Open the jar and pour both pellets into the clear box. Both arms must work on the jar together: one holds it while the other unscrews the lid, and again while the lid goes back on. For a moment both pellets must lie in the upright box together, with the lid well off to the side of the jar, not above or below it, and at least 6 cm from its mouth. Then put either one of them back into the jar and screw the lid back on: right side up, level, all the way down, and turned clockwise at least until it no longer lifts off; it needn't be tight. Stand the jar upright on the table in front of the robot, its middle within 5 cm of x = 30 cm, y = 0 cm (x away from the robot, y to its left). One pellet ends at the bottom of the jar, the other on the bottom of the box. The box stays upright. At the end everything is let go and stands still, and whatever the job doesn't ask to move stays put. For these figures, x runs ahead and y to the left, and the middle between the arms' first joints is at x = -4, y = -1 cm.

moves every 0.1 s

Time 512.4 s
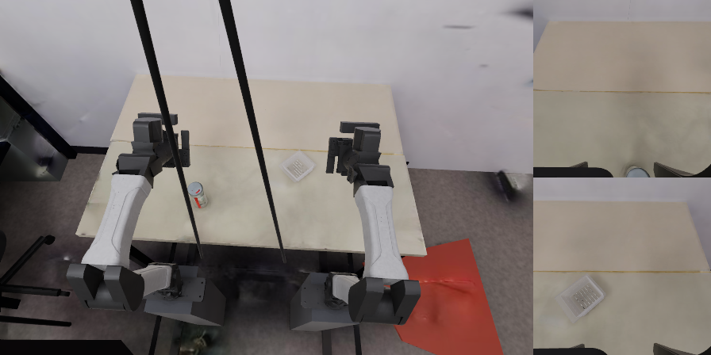C561 R560685362503561579600501496073 L432685368500568574600501499073

L499504498501502500500
L498509496502504499500
L497523489503509499500
L495540481502513498500
L495556475503519498500
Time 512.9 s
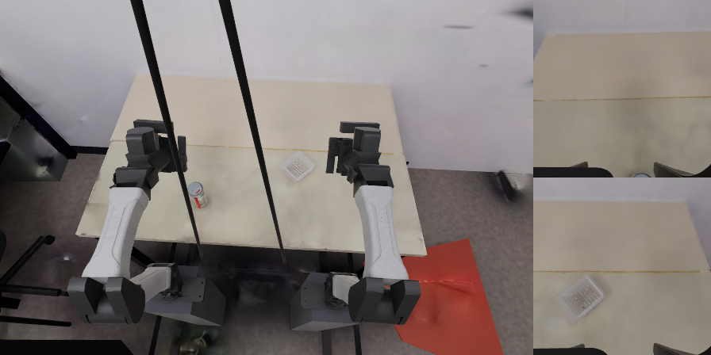C561 R560685362503561579600501496073 L430689367506560580600500493073

L497563472504524497500
L499566468505528497500
L503566468506531496500
L506563469508533495500
L509561470509534495500
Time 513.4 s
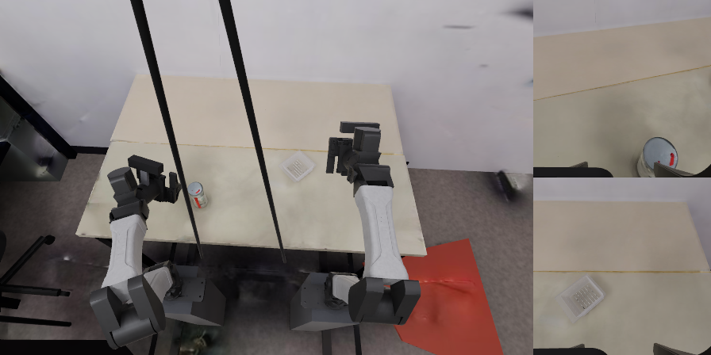C561 R560685362503561579600501496073 L423712358529550582594498467073

L514557475511532494500
L518556479512531492500
L523551485512527490500
L526547489513523489500
L527539491511519489500
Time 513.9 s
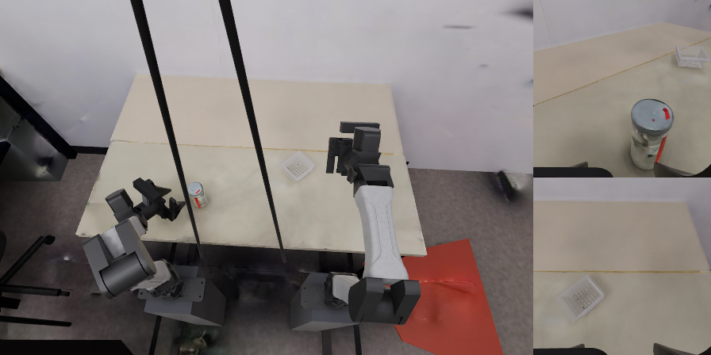C561 R560685362503561579600501496073 L425731357557532576579503439073

L526536489506515487500
L521527489503510489500
L518521488500507490500
L516514486497504491500
L513510486495503492500
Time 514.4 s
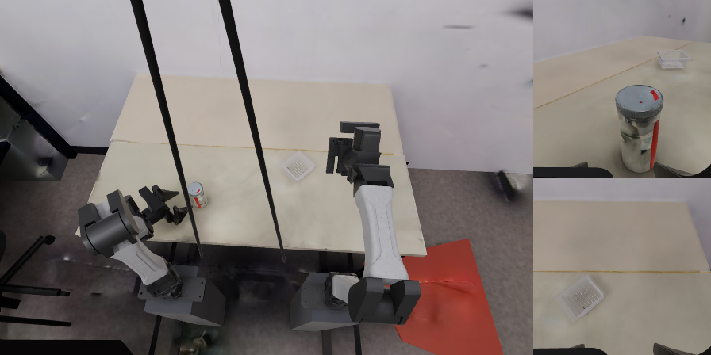C561 R560685362503561579600501496073 L429738358567521571572505431073

L511508487494502493500
L510508488494501494500
L508507490496501495500
L507507490496501495500
L507507490496500495500
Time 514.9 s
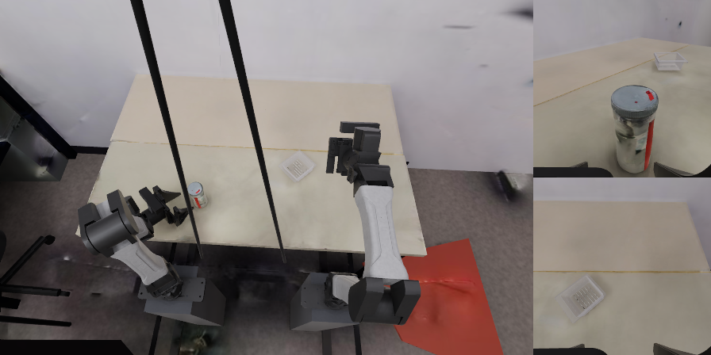C561 R560685362503561579600501496073 L430738357568521570572503430073

L507507491496500496500
L507508490495500495500
L508509489494500495500
L508509489494500495500
L508509489494500495500
L508509489494500495500
L508509489494500495500
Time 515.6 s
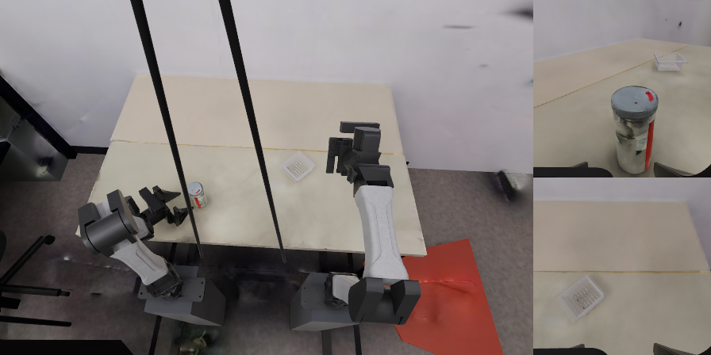C561 R560685362503561579600501496073 L431738357568520570572502430073

L507508490495500495500
L504505493496500497500
L502502497
hold
L498498501
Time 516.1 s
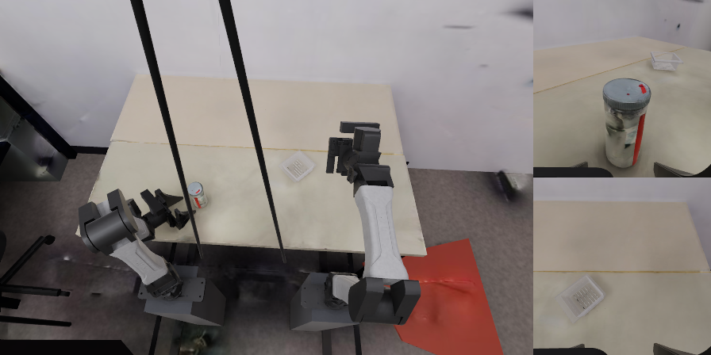C561 R560685362503561579600501496073 L432741354569522569572495430073

L498498501
L498498502
L498497502
L498497502
L498497502
L498497502503500501500
L507500509504506500500
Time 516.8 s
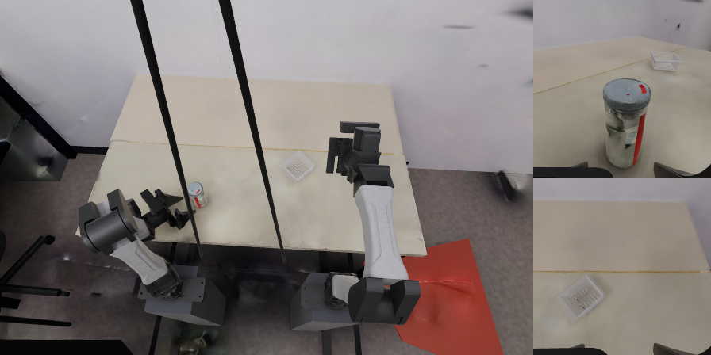C561 R560685362503561579600501496073 L432741355569521569571496430073

L517503515504512498500
L524505519503514496500
L524501522505514497500
L524501520501510496500
L524502517499507496500
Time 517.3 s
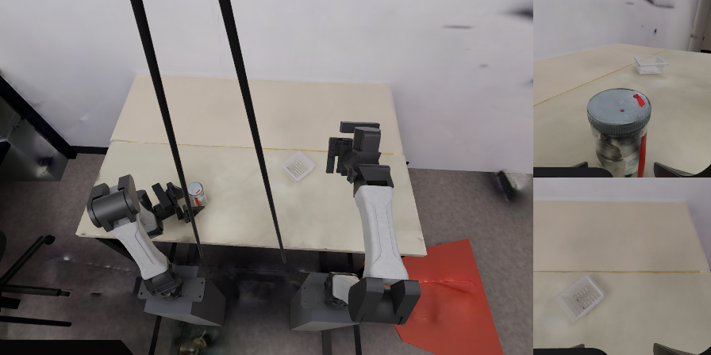C561 R560685362503561579600501496073 L442742362580515558559501419073

L515501511497504497500
L506502507495500497500
L498500506
L497500507
L497500507501499501460
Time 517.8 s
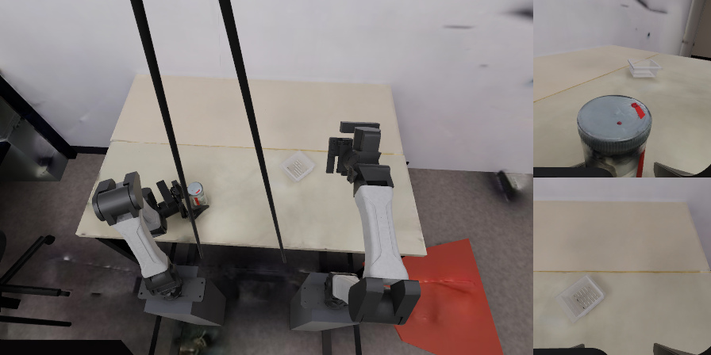C561 R560685362503561579600501496073 L445743362582514555556495418065

L497500507502499502460
L497500507502499502460
L497500507502499502460
L497500507502499502460
L497500507502499502460
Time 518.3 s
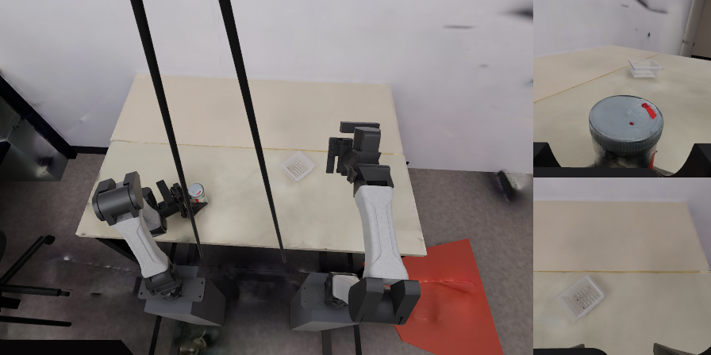C561 R560685362503561579600501496073 L445743363582514555557496418045

R496502499498502501500 L499496506
R492503498497504502500 L502492503
R482508496493511505500 L510483501500501501490
R475515494488517507500 L517474500501503501490
R467521494484524510500 L533474498502509501490
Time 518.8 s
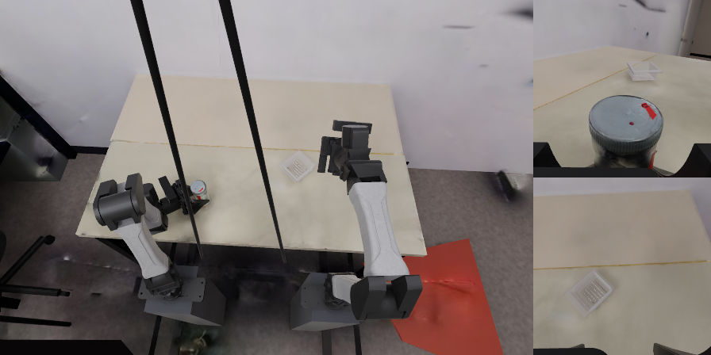C561 R553686361504567574599505490073 L448738364583515553554497416045

R464524494482530512500 L546481493501513500490
R461524494482534513500 L558490490499517499490
R459523495482537513500 L561493490499519499490
R458522496483538513500 L561493493500520499490
R456522497484538513500 L561494496500520500490
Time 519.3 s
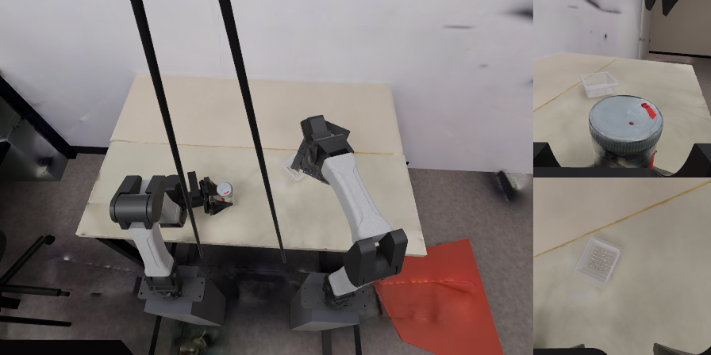C561 R534694356515587547588510454073 L474735359595515527528498404045

R455522496484537513500 L559498496499518500490
R453523495483537513500 L556501495499517500490
R450524494482536514500 L545509496499512500490
R447525493481536515500 L536516498498507500490
R447525491482534514500 L523520499
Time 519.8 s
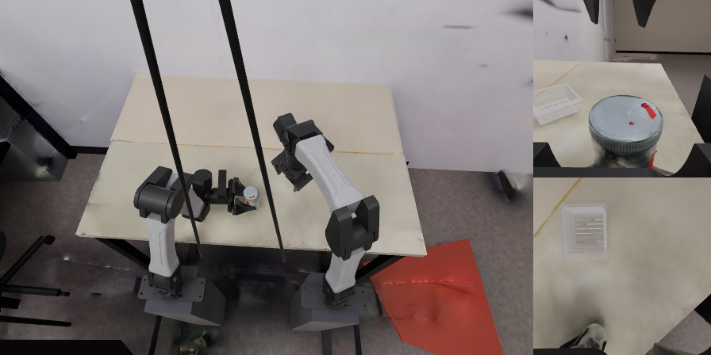C561 R516702355516597520561507421073 L495738356599515506506498400045

R447525490483532513500 L515520500
R449526489485528511500 L508514502
R452528489488525509500 L505509503
R460528490491520505500 L503503503
R466528491493516503500 L502502501
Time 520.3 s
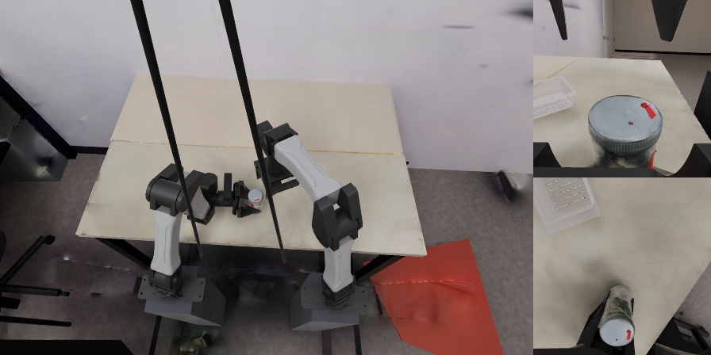C561 R497709354507599507536505407073 L498743356599515506506497400045

R478527490493512500500 L501502500
R487526490493509499500
R495523489493506498500
R499520490493504497500
R501519490493503497500
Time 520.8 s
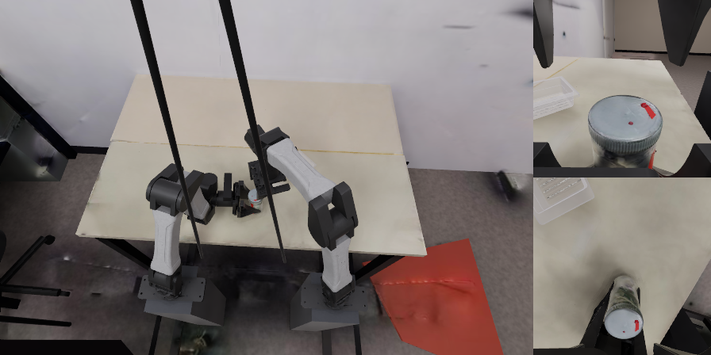C561 R492711354505600507528505404073 L498743356599515506506497400045

R501518490494502497500
R501518490494501497500
R501518490494501497500
R501518490494501497500
R501518490494501497500
R502518490494501497500
R502518490494501497500
R502518490494500497500
R501517490494500497500
R501517490494500497500
R502526490494500497500
R503535489494501497500
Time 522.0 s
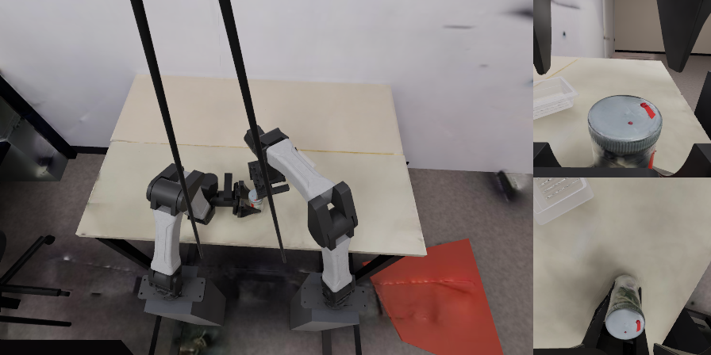C561 R492713354505600507527505404073 L498743356599515506506497400044

R504542486493500497500
R506542484493500497500
R505539485493500497500
R506538485493500497500
R505529486494500497500
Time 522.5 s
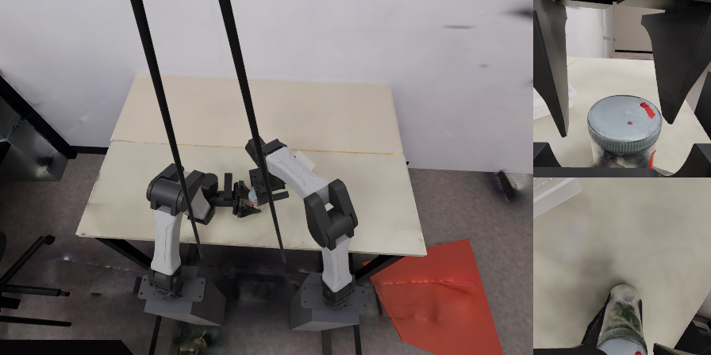C561 R492723353505600506527505404073 L498743356599515506506497400044

R505524486493500497500
R503516489494500497500
R501511491494500498500
R501511491494501498460
R501511491495500498460
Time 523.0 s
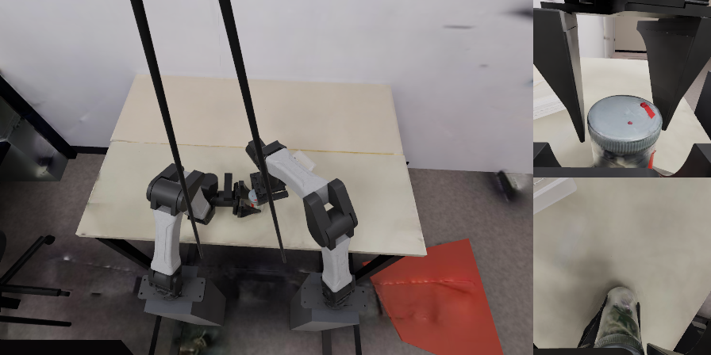C561 R493724353506600506527504404054 L498743356599515506506497400044

R501511492495500498460
R501511491495500498460
R501511491495500498460
R501511491494500498460
R501511491494494498490
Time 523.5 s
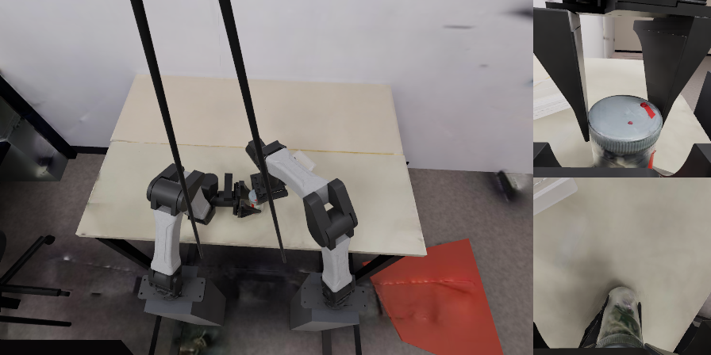C561 R493724353506600506527504404049 L498743356599515506506497400044

R501510491495487498490
R500509492495474498490
R501509492495463497490
R501508492496455498490
R501508491496451498490
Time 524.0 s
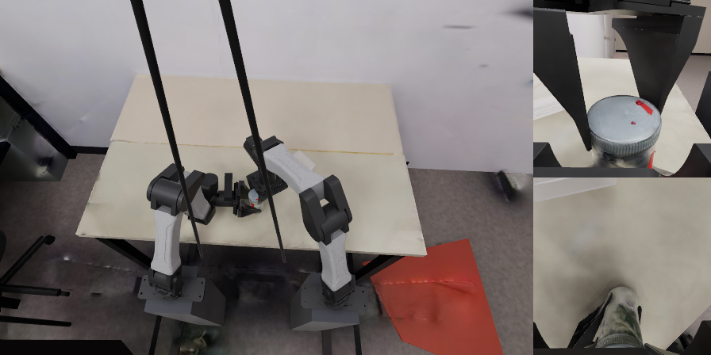C561 R493724353506600506555502416049 L498743356599515506507497400044

R502507491496449498490
R502506492496449498490
R502506492497449498490
R502505493497449499490
R502504494497449498490
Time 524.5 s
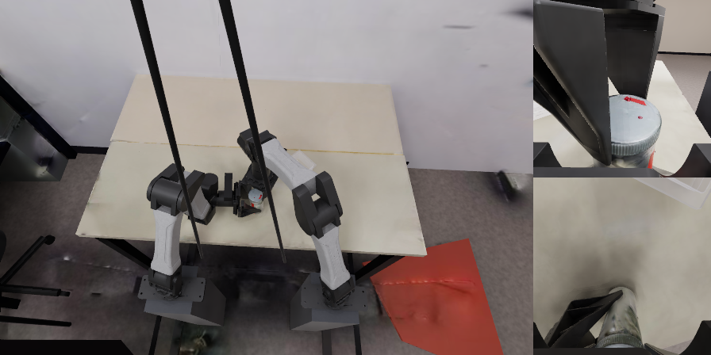C561 R494724353503600508592501461049 L498743356599515506507497400044

R502504494497449498490
R502504495498450499490
R501503495498450499490
R502503495497457498490
R502507495496464498490
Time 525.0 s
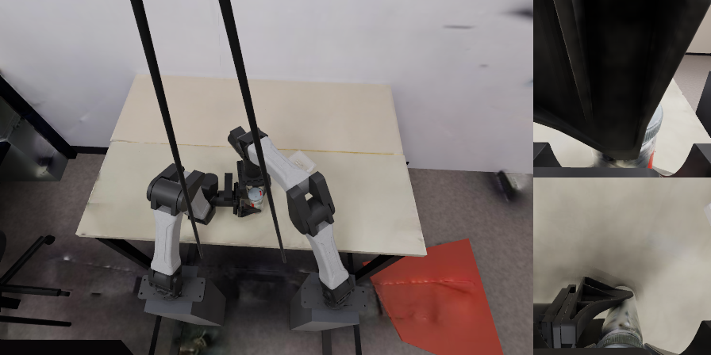C561 R494722353498600509599500517049 L498743356599515506507497400044

R502502496496477497490
R503495497496486497490
R501489499497492498490
R500487500497495499490
R500495498497497498490
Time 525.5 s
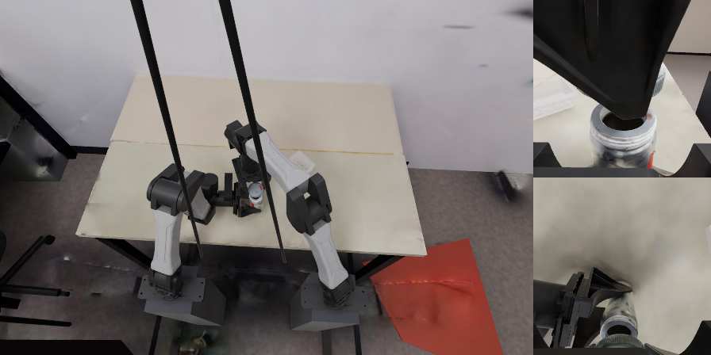C561 R494715354497600509595500531049 L498743356599515506507497400044

R500505497496498498490
R501511496495498497490
R502512495495498497490
R501511495495499497490
R502510495496499497490
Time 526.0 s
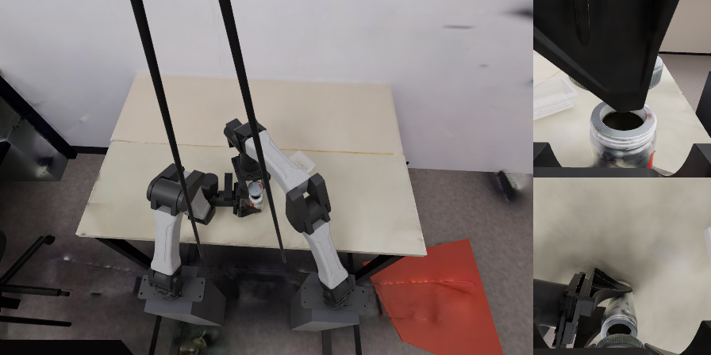C561 R494714354497600509595500532049 L498743356599515506507497400044

R501510495496499498490
R502510495496499498490
R502510494495499497490
R502510494495499497490
R502510495496499497490
R501510495496499498490
R502510495496499498490
R502510494495499497490
R502510494495499497490
R502510495496499498490
R501510495496499498490
R502510494495499497490
R502510494495499497490
R502510495496499498490
R501510495496499498490
R503510494495499497490
R502510494495499497490
R502510494496499497490
R501510495496499498490
R513505495496499497490
R524499494495499497490
R541499493495498497490
R555498494496499498490
R563501495
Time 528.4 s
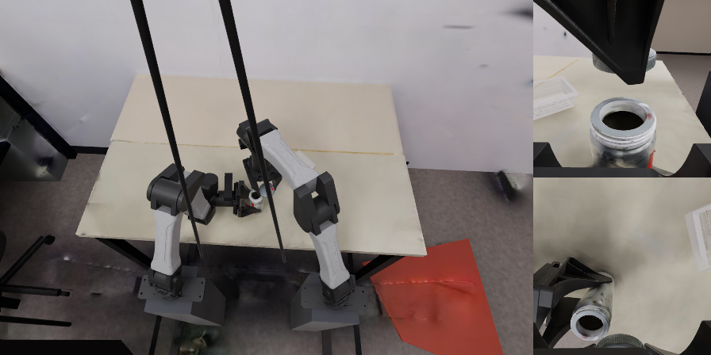C561 R506715354500600506595499531049 L498743356599515506507497400044

R564506496
R565514493498496500490 L501497500
R566520491497496499490 L503493501498500501490
R566522490497495499490 L508482503494499502490
R565522490497495499490 L513470506492499503490
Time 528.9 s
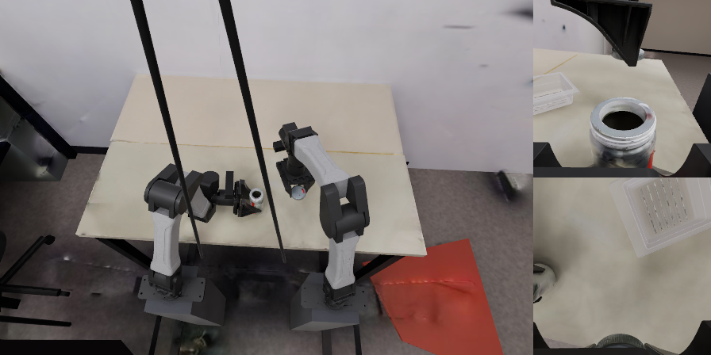C561 R533721354499600507596499529049 L498743355598519505507489401044

R565521491497495500490 L521460509488497503490
R564521490497494500490 L527450517488495502490
R564521490497494500490 L531447525487493501490
R562521489497494500490 L533447531486490500490
R560523490497494500490 L533455530482488500490
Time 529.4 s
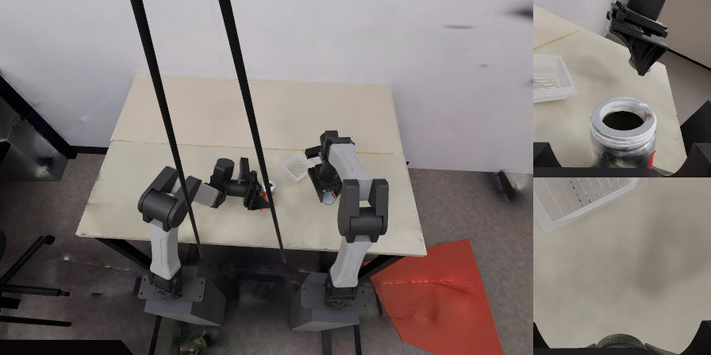C561 R560729354499600507596499528049 L507737357595531503516460410044

R557524489497494501490 L534462526477487500490
R547531489496494501490 L534465525474486500490
R537539487495494501490 L535470525472486500490
R523544485493494501490 L534476523470485501490
R513545481491495502490 L535478522469485501490
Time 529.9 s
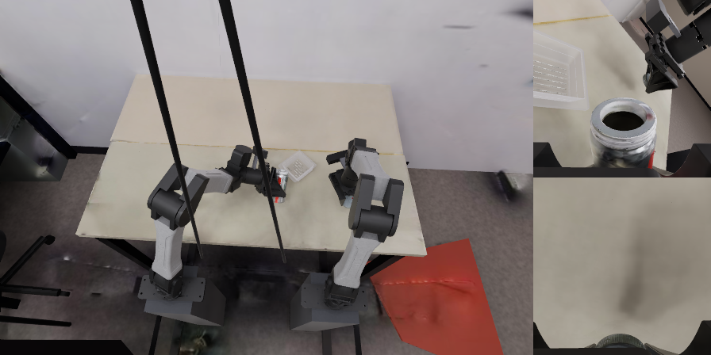C561 R578739355500599511595497530049 L518733361591541503534430438044

R505538482492496502490 L536475522470485501490
R501531483493497502490 L536473523471486500490
R499523483493498502490 L536472523471486500490
R498518483493498502490 L536473522470486500490
R498515483494499502490 L537474521470485500490
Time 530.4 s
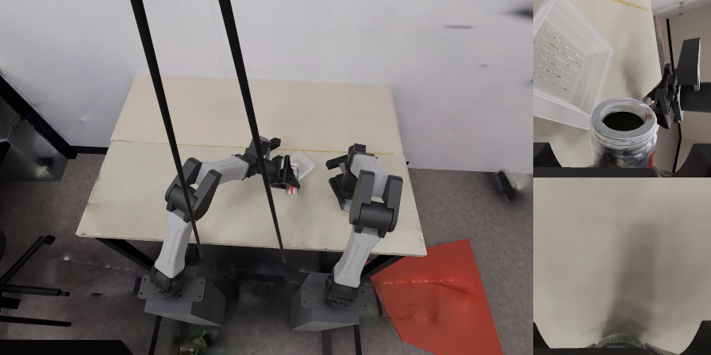C561 R579745355500600509594497533049 L530732365586551498550415482044

R498514484494499502490 L538473520470485500490
R498514484494499502490 L535473519473487499490
R498513484494500502490 L532472518477488498490
R498513484494500502490 L525473515484490497490
R498513484494500502490 L520474512489493497490
